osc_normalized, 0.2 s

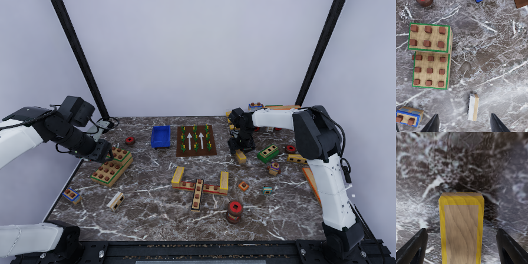R 422 -184 15, 17 4 -99, 23 -97 -1, 66. L 239 331 200, 39 -11 -91, -26 -97 0, 51. Camera -179 3 660, 76 1 -65, 0 -100 -1

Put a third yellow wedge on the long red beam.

[-0.004, 0.003, 0.004, 0.000, 0.000, 0.000, -0.39, 0.004, -0.004, 0.006, 0.003, -0.007, 0.001, -0.08]
